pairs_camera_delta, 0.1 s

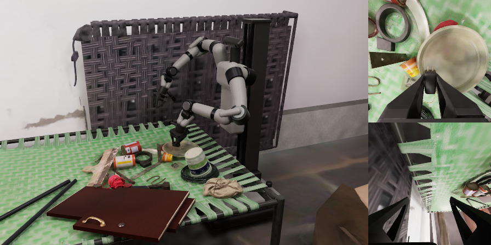R -189 -118 2233, -45 88 15, 31 32 -90, 89. L -47 117 1872, -26 82 52, 63 -26 73, 24. Camera 848, 0 -94 -34

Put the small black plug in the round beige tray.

R: rotation rx=+0.0 ry=+0.0 rz=-0.1 grip=-1 | L: position x=+2 y=+11 z=+27 rotation rx=+0.2 ry=+0.3 rz=+0.4 grip=-17
